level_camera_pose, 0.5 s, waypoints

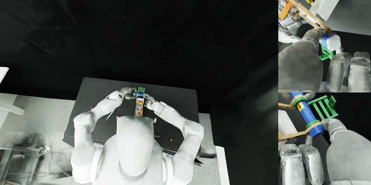R 81 1125 497, -71 4 70, 1 -100 8, 34, tips -44 -75 198, -40 -115 196, -21 -77 97, -3 -80 91, 17 -87 79. L -9 1124 513, 68 73 1, 3 -4 100, 35, tips -46 79 196, -43 121 196, -20 80 100, 0 82 92, 19 85 84. Camera 1242, 2 90 43, 100 -2 0
R520781374429504570501400508034t500500500i500500500m500500500r500500500l500500500 L498781378568573501503496600035t500500500i500500500m500500500r500500500l500500500

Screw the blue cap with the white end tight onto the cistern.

R520781373429505570501400508045t498504501i498495501 L497782378568574500503497600047t498496501i498505501
